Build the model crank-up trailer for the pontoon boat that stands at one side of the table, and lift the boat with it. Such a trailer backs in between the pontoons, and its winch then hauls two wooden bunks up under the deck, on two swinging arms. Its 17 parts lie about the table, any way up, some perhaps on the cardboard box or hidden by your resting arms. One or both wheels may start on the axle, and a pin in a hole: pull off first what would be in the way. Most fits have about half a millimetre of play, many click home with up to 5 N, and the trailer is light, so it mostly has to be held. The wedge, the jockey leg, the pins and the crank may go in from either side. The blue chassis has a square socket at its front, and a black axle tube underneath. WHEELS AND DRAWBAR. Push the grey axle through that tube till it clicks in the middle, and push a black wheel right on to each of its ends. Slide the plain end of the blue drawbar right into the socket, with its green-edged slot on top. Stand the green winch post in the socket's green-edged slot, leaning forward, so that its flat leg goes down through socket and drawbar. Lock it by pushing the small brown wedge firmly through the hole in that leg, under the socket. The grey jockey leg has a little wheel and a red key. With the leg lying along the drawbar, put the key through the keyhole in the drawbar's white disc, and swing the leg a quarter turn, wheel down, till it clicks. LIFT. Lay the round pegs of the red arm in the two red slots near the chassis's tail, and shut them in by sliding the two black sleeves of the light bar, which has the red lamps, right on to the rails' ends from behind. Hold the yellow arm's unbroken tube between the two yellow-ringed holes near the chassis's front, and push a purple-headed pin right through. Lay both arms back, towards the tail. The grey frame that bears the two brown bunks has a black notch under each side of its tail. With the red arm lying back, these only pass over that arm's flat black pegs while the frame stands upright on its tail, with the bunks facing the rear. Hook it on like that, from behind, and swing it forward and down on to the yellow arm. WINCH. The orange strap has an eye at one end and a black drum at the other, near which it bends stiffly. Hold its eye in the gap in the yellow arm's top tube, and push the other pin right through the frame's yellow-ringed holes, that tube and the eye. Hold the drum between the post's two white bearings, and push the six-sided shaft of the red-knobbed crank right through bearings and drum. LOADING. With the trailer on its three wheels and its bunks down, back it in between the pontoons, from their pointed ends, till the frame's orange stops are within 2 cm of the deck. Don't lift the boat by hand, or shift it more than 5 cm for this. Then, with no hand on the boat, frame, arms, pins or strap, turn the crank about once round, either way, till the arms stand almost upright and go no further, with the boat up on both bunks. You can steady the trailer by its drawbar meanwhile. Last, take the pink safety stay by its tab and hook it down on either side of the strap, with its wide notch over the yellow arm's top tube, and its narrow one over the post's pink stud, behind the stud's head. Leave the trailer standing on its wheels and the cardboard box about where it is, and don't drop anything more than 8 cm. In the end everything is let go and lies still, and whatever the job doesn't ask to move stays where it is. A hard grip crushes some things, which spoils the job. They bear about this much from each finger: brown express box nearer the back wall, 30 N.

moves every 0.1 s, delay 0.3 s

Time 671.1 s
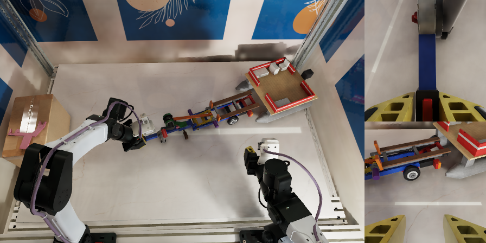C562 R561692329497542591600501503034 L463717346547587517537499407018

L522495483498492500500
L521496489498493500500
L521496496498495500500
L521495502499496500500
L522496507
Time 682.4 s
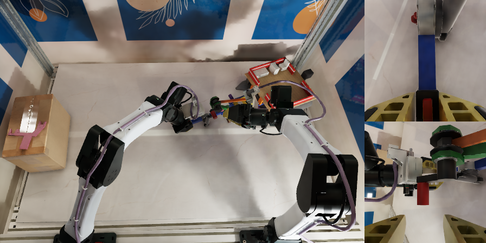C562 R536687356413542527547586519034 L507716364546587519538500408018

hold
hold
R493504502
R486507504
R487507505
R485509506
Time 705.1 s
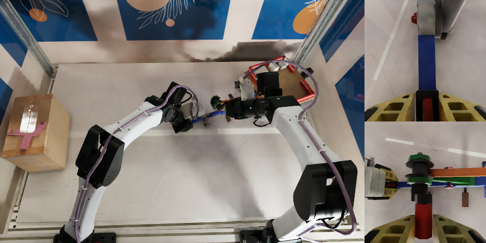C562 R540687364450575542586537535014 L507716364547586519538500408018

R507515502
R507516502
R506514502
R505513501
R504512501
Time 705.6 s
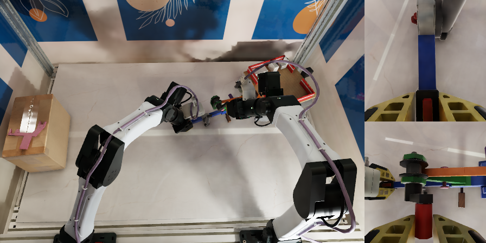C562 R541688364450576542586537535014 L507716364547586519538500408018

R504512501
R504512501
R503512500
R503510500
R501507499
R500505499
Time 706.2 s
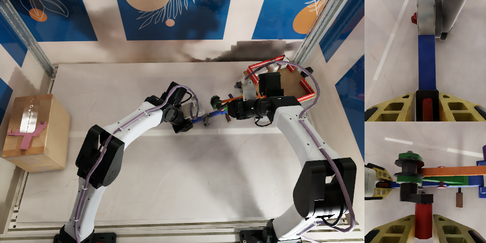C562 R542690365450576543586537535014 L507716364547586519538500408018

R500504499
R500503499
R499503498
R499502498
R499501498
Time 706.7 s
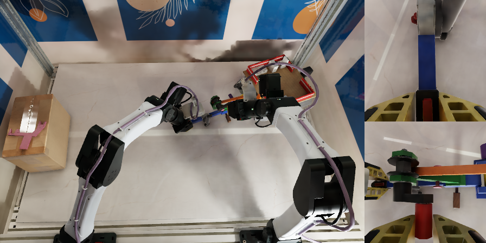C562 R543691365451576543586536536014 L507716364547586519538500408018

R499501498
R499501498
R499501498
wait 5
R500504500
R500507501
R500510501
R500513500
R499514500
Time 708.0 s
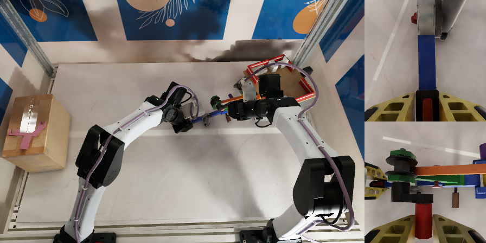C562 R543692365451576543586535536014 L507716364547586519538500408018

R497513499
R495512499
R495511498
R495510498
R494511498
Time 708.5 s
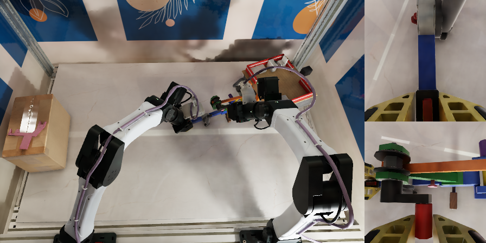C562 R543695365452576543587534536014 L507716364547586519538500408018

R493511498497501501490
R494510498497501501490
R495508498497501502490
R495506498497501502490
R496505498497501502490
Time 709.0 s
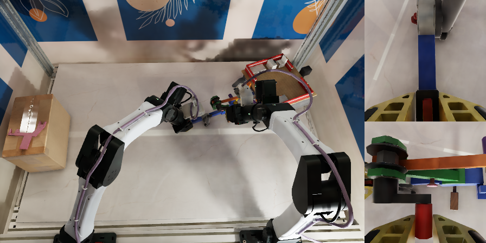C562 R542698365453576544587533537014 L507716364547586519538500408018

R496505498497501502490
R496505498497501502490
R496505498497501502490
R496504498
R497505498
R497504498
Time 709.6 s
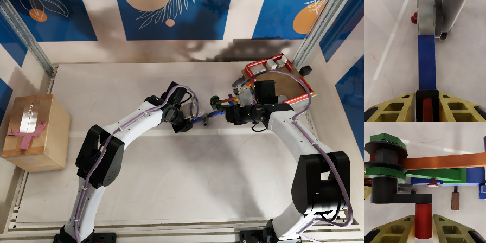C562 R542699365453577543587533536014 L507716364547586519538500408018

R497504498
R497504498
R497504498
R497504498
R497504498
R497504498
R495506498
R493508497
R491510496
R490510496
R489510495
R488509495
R487508494
R487507494
R487506493498500502490
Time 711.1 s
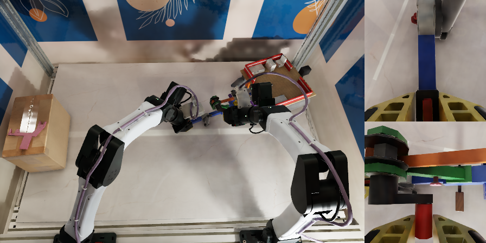C562 R540701365453577544587533536014 L507716364547586519538500408018

R486505493498500502490
R488504493497500502490 L502500500
R491502494
R493501495
R493502494498499502490
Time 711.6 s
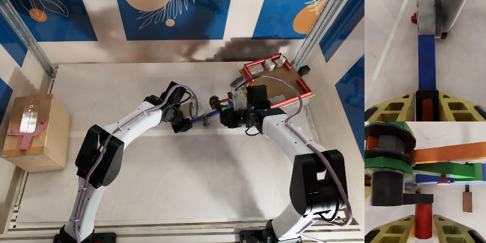C562 R537703364453577544587533535014 L506716364547586519539499408018

R493501495
R493501495
R493501495
R493501495
R493501495498499502490
R493501495
R493501495
R493501495
R493501495
R493501495
R490501494
R487501493
R484501492
R483500491
R483498491
R482497490498499502490
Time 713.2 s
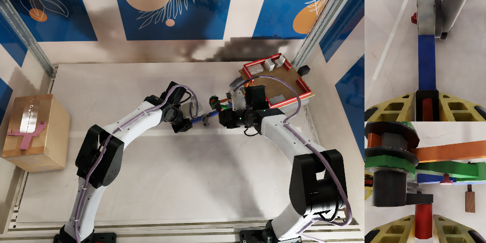C562 R536703363454577544588533535014 L506716364547586519539499408018

R481495489498498502490
R480493489498498503490
R480491488497498504490
R479489488497498505490
R480489488497497505490
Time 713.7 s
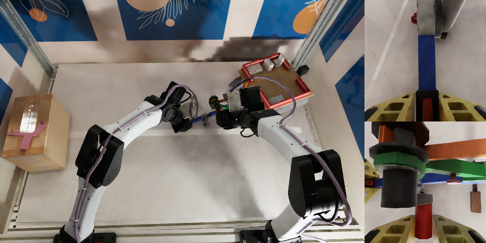C562 R534703363457578545589530534014 L506716364547586519539499408018

R482489489497497506490
R483489489497497506490
R483489489497497506490
R483489489497497506490
R483489489497497506490
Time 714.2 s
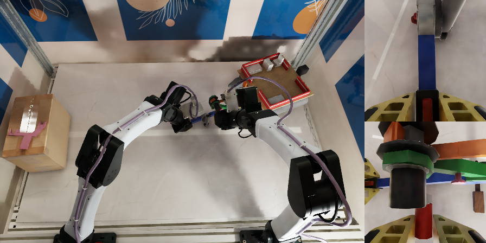C562 R533703363459579546590528533014 L506716364547586519539500408018

R483489489497497506490
R483489489497497507490
R484489489497497507490
R483489489497497507490
R483489489497497507490
R483489489497497507490
R483489489497497507490
R500500500500500500490
hold
hold
R498499499
R498499499
R498499499
R498499499
R497499499
R497499499
R498499499
R498499499
R498499499
R499500500500500500490
R500500500
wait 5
R501499500499500502490
R502499501499500503490
R501499500498499504490
R499499499498498505490
R498499499497498506490
R496499498497497507490
R495499498496497507490
R495499498496497508490
R495499498496497508490
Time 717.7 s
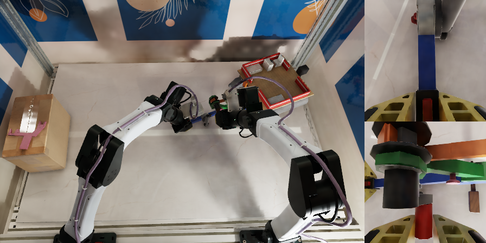C562 R534703363459579546590528533014 L506716364547586519539500408018

R495499498496497508490
R494499498496498508490
R494499498496498508490
R494499498496498508490
R493499498495498509490
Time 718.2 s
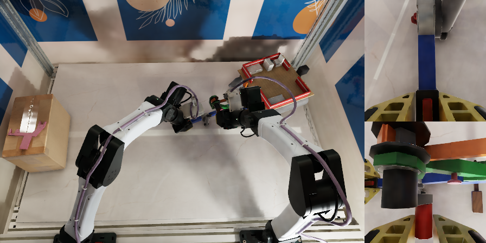C562 R534703363455578544589532533014 L506716364546586520539500408018

R493499498495498509490
R493498498495498509490
R493498498495498509490
R493498498495498509490
R493498498495498509490
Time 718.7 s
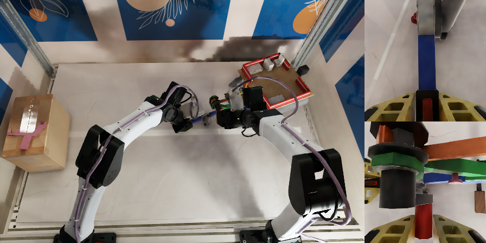C562 R534703363452576543587536533014 L506716364546586520539500408018

R493498498495499509490
R493498498495499509490
R493498498495499509490
R493498498495499509490
R493498498495499509490
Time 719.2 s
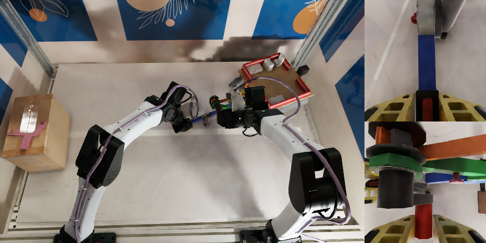C562 R534703363448574541585541533014 L506716364546586520539500408018

R494498498495499509490
R494498498495499509490
R494498498495499509490
R493498498495499509490
R493498498495499509490
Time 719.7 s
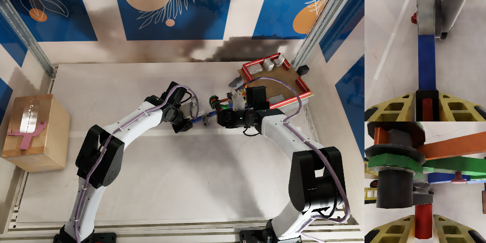C562 R534703363444573540583546532014 L506716364546586520539500408018

R494498498495499509490
R494498498495499509490
R494498498495499509490
R494498498495499509490
R494498498495499509490
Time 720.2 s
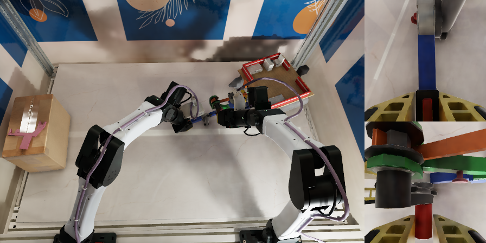C562 R534703363440571538580551531014 L506716364546586520539500408018

R494498498495499509490
R494498498496499509490
R494498498496499509490
R494498498495499509490
R494498498495499509490
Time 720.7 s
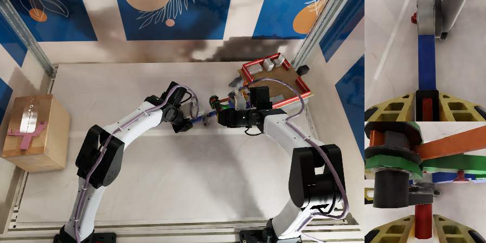C562 R533703363437568537577556530014 L506716364546586520539500408018

R494498498496499509490
R494498498496499509490
R494498498496499509490
R494498498496499509490
R494498498496499509490
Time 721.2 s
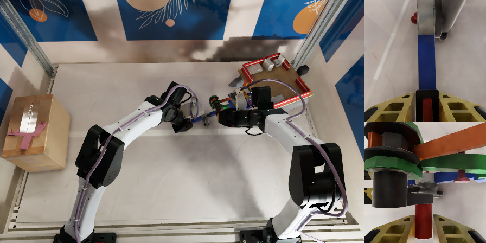C562 R533703363433566535574560529014 L506716364546586520539500408018

R494498498496499508490
R494498498496499508490
R495498498496499508490
R495498498496500509490
R495498498496500508490
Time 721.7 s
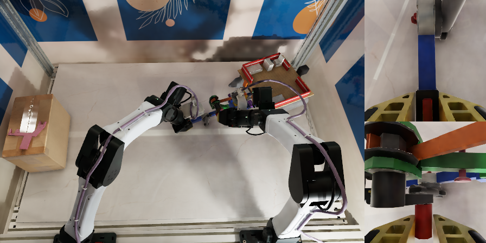C562 R533703363430563534571564528014 L506716364547586520539500408018

R495498498496499507490
R496498498496499505490
R496498498497499505490
R496498499497500504490
R496498499497500504490
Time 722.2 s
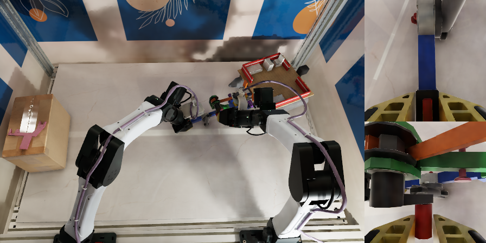C562 R533703363428560533569567527014 L506716364547586520539500408018

R496498499497500504490
R496498499497500504490
R496498499497500504490
R496498498497499504490
R496498499497499504490
R496498499497500504490
R496498499497500504490
R496498498497499505490
R496498498496499506490
R496498498496499508490
R495497498495499508490
R495497498495499508490
R495497498495500508490
R496497498495500508490
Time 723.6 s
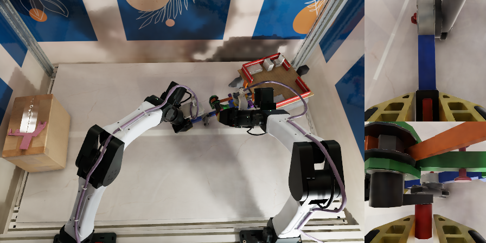C562 R533703363426559533567569526014 L506716364547586520539500408018

R495497498495500509490
R495497498496499509490
R495497498495499509490
R495497498495499508490
R495497498495499508490
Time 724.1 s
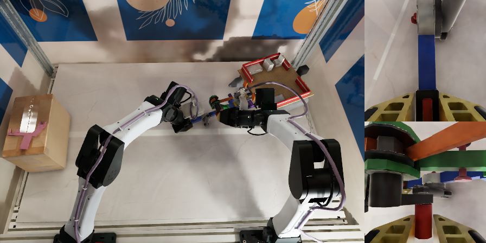C562 R533703363424556532564573525014 L506716364547586520539500408018

R494497497496499508490
R492496497496499507490
R489496496496499506490
R487495495496499506490
R486494494497499505490
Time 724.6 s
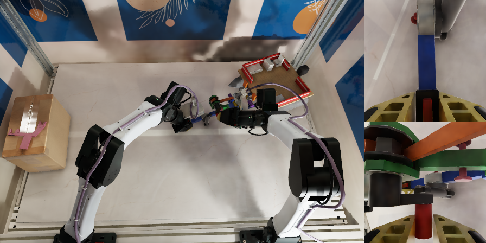C562 R533703363421553531560576524014 L506716364547586520539500408018

R485493493497498505490
R483491493497498504490
R484491493497498504490
R485491493497498503490
R486491493497498503490
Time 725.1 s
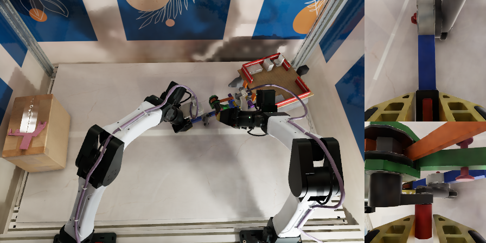C562 R532703363420551531558578522014 L506716364547586520539500408018

R487491493498498503490
R487491493498497503490
R487491493498497503490
R487491493498497503490
R487491493498498503490
R487491493498498503490
R487491493498498503490
R487491493498497503490
R487491493498497503490
R487491493498497503490
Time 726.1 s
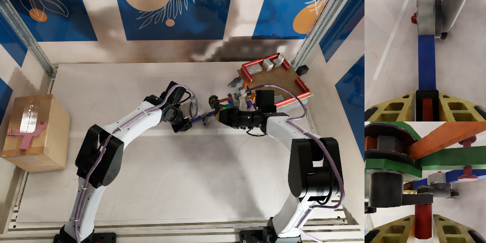C562 R531703362420551531558578522014 L506716364547586519539500408018

R491493494498498502508
R494494496498498501500
R496494497
R497495497
R500496498498498500500
R502497499
R504497500499498499500
R503497500
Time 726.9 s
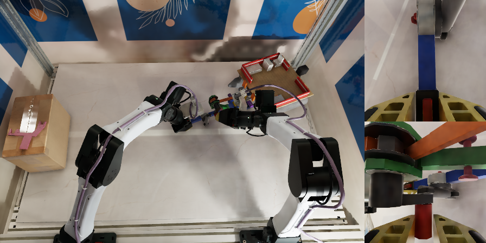C562 R531703362420551531558578522015 L506716364547586519539500408018

R501497499
R501497499
R501497499
R501497499
R501497499497499500500
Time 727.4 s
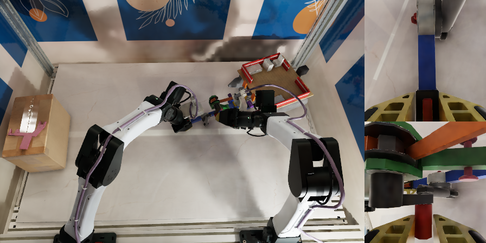C562 R532703362420551531558578524015 L506716364547586519538500408018

R501497499497499500500
R501497499497499500500
R501497499497499500500
R500497499497499500500
R500497499497499500500
R501497500497499500500
R501497500497499500500
R500497499497499500500
R500497499497499500500
R497496498497499500500
R494496497497499500500
R494495497497499500500
R493494496
R490493495
R488492494497499501500
R486491494
R487491494
R488491494
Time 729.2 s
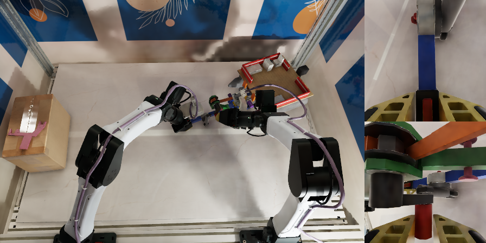C562 R532703362420551531559577524015 L506716364547586519539500408018

R489491494
R489491494
R489491494
R489491494
R489491494
R489491494
R489491494
R489491494
R489491494
R489491494
R489491494
R487493493498499502500
R484495493497498503500
R484494492497498504500
R485493492497498504500
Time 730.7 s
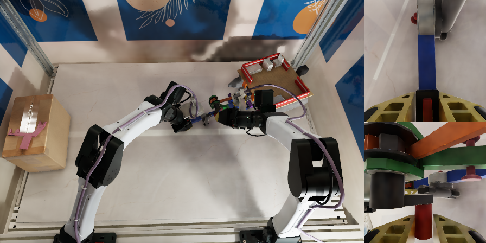C562 R531703362420551531558578523015 L506716364547586519539500408018

R485493492497498505500
R484492492496498506500
R484491492496498506500
R484491492496497506500
R485490492496497506500
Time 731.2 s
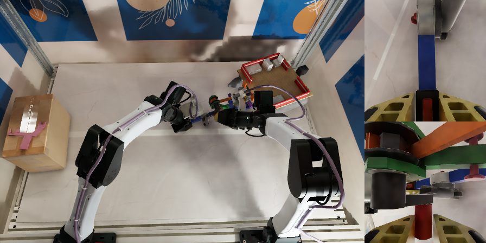C562 R530703362419550531557579522015 L506716364547586519539500408018

R485490492496497507500
R484489492496497508500
R484488491495497508500
R484488492496497507500
R485488492496497506500
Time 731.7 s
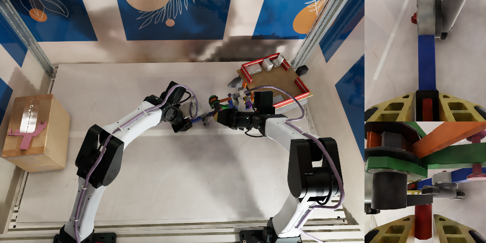C562 R530703362418548531555581521015 L506716364547586519539500408018

R485489492496496506500
R485489492497496506500
R485489492497496506500
R485489492497496506500
R485489492497496505500
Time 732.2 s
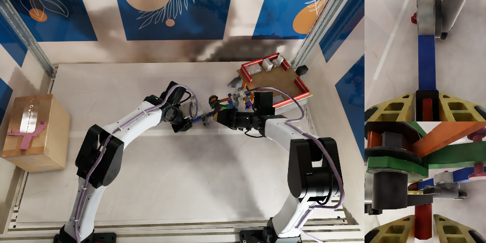C562 R529702362417547531554582520015 L506716364547586519539500408018

R486489492497496505500
R486489492497496505500
R485489492497496505500
R485489492497496505500
R486489492497496505500
R486489492497496505500
R487491493498496501504
R489492494500496497500
R491494495502497491500
R493494495504497486500
R493495495506497480500
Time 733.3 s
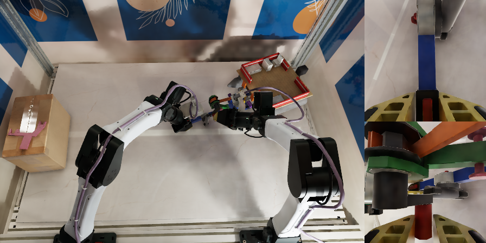C562 R529702362417547531554582520014 L506716364547586519539500408018

R494495496507497477500
R494495496507497476500
R494495496508497476500
R495496496508497476500
R495496496508497476500
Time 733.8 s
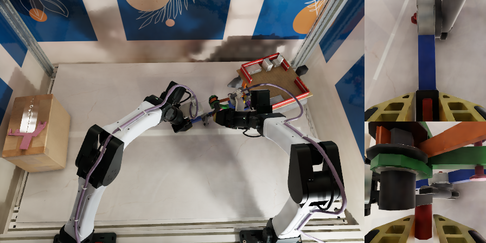C562 R529703362427559534567570525014 L506716364547586519539500408018

R495495496508497476500
R495496496508497476500
R495495496508496476500
R495495496508496477500
R495495496507496478500
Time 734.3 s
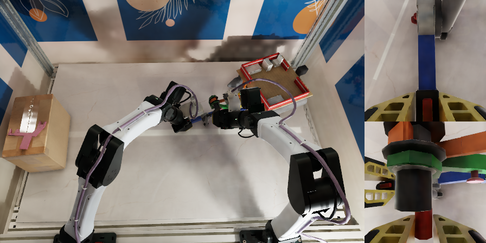C562 R530703362447574542585544530014 L506716364547586519539500408018

R495495496507496479500
R494494496505496483500
R494494496504496487500
R492493495502495492500
R490492495501495495500
